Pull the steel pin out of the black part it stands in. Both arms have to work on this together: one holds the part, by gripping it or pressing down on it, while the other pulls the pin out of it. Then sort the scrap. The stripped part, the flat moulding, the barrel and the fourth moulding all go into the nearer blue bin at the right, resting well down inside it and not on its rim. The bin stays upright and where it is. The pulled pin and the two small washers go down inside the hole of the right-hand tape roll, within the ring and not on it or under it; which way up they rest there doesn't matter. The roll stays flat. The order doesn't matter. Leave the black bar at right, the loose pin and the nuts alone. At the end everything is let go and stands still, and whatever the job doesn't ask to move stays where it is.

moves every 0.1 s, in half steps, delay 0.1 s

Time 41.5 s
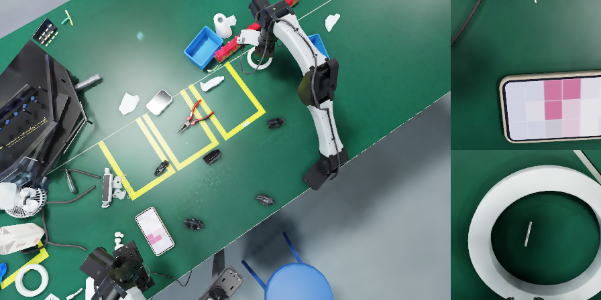C582 R543742380499600503515497599009 L436721191492600495451501587097

R510540529499504501493
R508530514497502500493
R502516509
R501510507499500501493
R501504507
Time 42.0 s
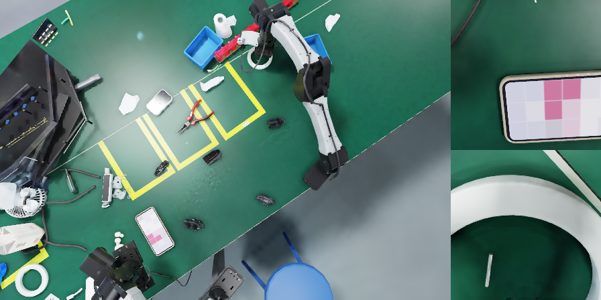C582 R544752384500600500517500599009 L436721191492600495451501587097

R501502507
R503494506
R503488503
R504488504501502501514
R504488504501502501511
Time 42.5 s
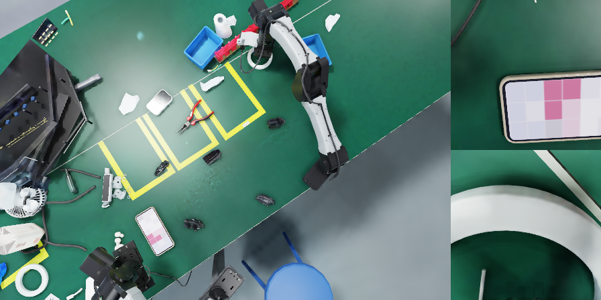C582 R544754385501600500516500599010 L436721191492600495451501587097

R504488504501502501507
R503486506
R503486506
R503490503
R503488500
